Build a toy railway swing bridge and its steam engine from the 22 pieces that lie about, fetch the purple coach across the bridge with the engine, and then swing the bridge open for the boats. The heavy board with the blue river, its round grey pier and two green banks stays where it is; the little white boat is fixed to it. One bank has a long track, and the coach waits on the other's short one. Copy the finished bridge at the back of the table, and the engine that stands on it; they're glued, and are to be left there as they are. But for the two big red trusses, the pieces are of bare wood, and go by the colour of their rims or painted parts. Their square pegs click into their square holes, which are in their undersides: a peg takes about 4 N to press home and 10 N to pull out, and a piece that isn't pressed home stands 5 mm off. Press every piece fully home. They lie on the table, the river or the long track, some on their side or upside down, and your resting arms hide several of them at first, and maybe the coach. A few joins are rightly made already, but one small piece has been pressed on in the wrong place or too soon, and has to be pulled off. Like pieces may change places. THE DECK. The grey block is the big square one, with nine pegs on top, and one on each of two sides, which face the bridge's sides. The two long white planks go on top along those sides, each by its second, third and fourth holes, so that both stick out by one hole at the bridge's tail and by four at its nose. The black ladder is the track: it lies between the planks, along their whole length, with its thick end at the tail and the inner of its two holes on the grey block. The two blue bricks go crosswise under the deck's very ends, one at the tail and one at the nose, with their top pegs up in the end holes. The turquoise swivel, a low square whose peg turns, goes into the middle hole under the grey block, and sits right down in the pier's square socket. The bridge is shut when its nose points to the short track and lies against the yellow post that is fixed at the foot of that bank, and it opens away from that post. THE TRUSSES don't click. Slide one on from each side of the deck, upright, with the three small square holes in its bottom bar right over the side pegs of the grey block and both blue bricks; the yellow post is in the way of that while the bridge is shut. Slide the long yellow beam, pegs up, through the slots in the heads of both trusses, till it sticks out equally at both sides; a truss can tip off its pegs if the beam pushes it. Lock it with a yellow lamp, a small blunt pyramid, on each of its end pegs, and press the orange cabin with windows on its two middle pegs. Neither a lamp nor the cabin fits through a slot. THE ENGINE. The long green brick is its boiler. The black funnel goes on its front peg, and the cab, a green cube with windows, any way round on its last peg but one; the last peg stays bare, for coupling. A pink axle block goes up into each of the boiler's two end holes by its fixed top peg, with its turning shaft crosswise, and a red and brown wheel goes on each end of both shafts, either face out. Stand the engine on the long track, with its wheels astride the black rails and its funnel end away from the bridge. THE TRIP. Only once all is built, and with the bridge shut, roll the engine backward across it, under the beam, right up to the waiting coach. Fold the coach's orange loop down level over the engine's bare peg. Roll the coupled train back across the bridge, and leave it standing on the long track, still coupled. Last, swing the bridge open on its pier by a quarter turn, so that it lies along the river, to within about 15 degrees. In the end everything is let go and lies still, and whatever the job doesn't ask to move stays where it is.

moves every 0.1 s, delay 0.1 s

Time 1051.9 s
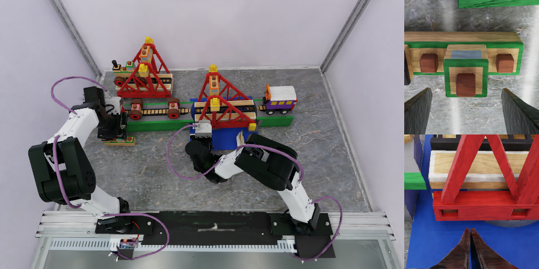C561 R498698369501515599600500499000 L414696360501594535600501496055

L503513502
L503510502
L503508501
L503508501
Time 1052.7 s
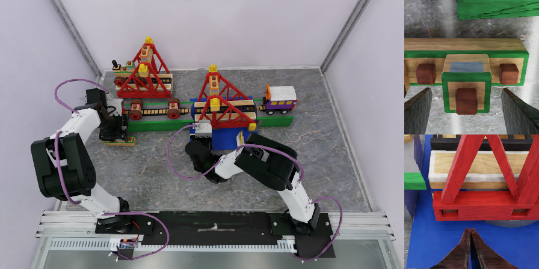C561 R498698369501515599600500499000 L413699361501594533600500496055

hold
hold
hold
hold
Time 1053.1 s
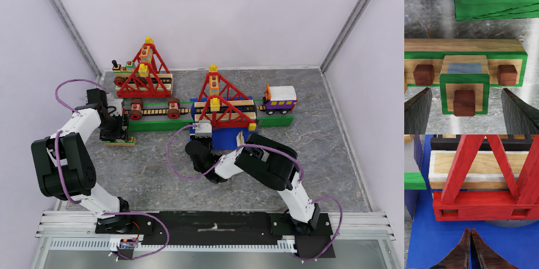C561 R498698369501515599600500499000 L414700361501594533600500496055

L500499500501500500462
L500499500501500500462
L500499500500500500473
L500499500500500500487
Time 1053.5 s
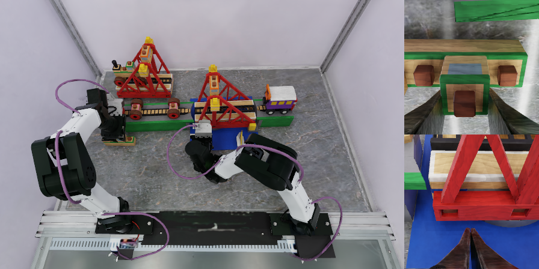C561 R498698369501515599600500499000 L414700361501594533600500497031

L500500500500500500487
L500499500500500500487
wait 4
R501497489 L502485499
R501495478 L503470499
R502494475 L504465499
R504487474499498500514 L511455500
R508476480499498501513 L518451498
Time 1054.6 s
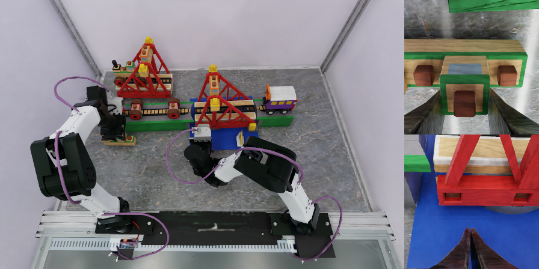C561 R497699365499516599600499501000 L415696360502595532600499496031

R511470484499497501512 L524449495501499500490
R509475488 L518460495
R509470485497494499517 L523455497500497500490
R511465481495490498517 L530450498499496500490
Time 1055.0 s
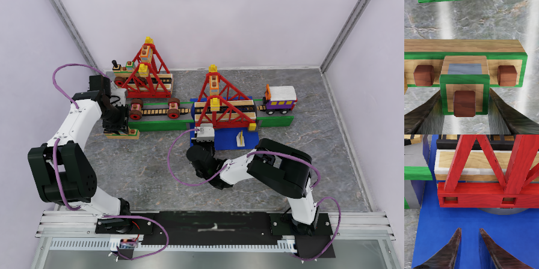C561 R499691361497515599600501502015 L422684361503594533600499495031

R512450477493485497529 L540441506499495500490
R510438477493481499518 L548438514500496500490
R505445480492480498525 L542455516497495500490
R504463483491480494514 L534473515494493501490
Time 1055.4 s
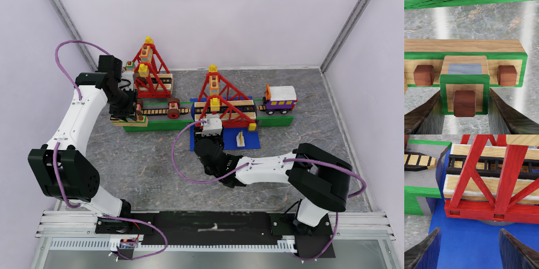C561 R502672357486516598599506514048 L436666367504593538600499494031

R500477486490481491510 L527484513493493501490
R499489491492485490500 L517489507494494502490
R491482497493485493500 L516490512497494501490
R484475503494484495500 L520491517498495501490
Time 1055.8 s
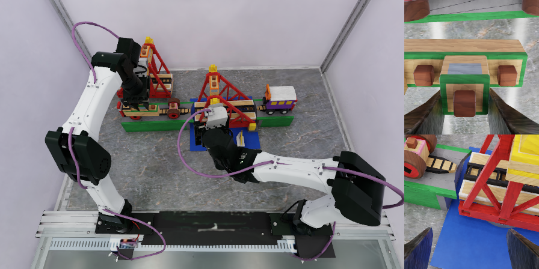C561 R501662354472523593596505527060 L446661373503594534600498497031

R478466509495483496500 L526492526499496501490
R482472506496486497500 L520496520500497501490
R479493508497488496500 L518505518499497502490
R475514511496490494500 L516509517499497502490
